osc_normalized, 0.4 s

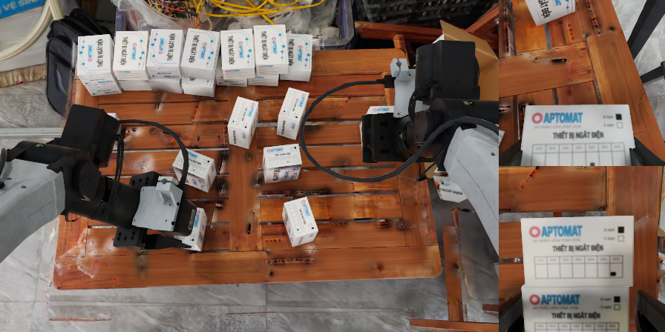R 384 -202 64, 33 5 -94, 13 -99 -1, 71. L 221 91 56, -5 -73 -68, -100 6 1, 51. Camera 100 -15 703, 32 3 -95, 10 -99 0

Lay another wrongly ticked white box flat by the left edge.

[0.002, 0.002, 0.040, 0.000, 0.000, 0.000, -0.45, 0.003, 0.001, 0.035, -0.002, 0.000, 0.006, 0.81]
